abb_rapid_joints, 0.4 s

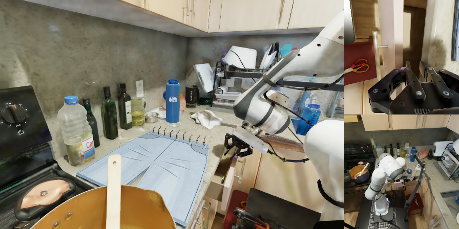R joints 50 -21 -107 -155 21 174 6, 303 -344 -14, 42 2 -91, 91 3 42, 27. Camera 201 372 432, 47 -81 -34, -86 -51 1
MoveAbsJ [50.2,-20.6,-107.1,-155.2,21.2,173.8,6.1], vmax, fine, tool0;
g_MoveTo 26.6;

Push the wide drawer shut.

MoveAbsJ [37.3,-18.3,-95.0,-156.3,22.5,169.7,5.6], vmax, fine, tool0;
g_MoveTo 26.9;
